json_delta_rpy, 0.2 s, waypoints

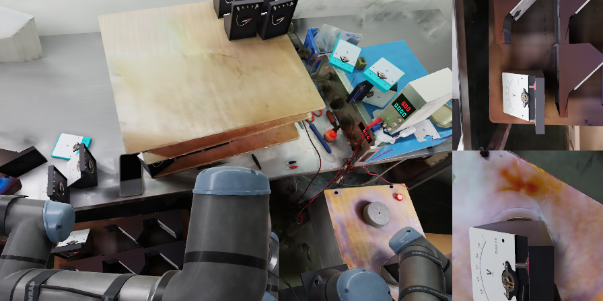R 10 -417 36, 1 -3 -100, -42 91 -3, 16. L 300 648 142, 4 0 -100, -100 0 -4, 87. Camera 53 278 1027, 43 -16 -89, -19 -98 9

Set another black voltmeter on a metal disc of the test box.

{"right": {"position": {"x": 0.8, "y": -1.3, "z": 1.2}, "rotation": {"roll": -0.1, "pitch": -0.1, "yaw": -0.4}, "grip": 0.00}, "left": {"position": {"x": 0.0, "y": 0.0, "z": -0.3}, "rotation": {"roll": -0.2, "pitch": 0.0, "yaw": 0.0}, "grip": 1.00}}
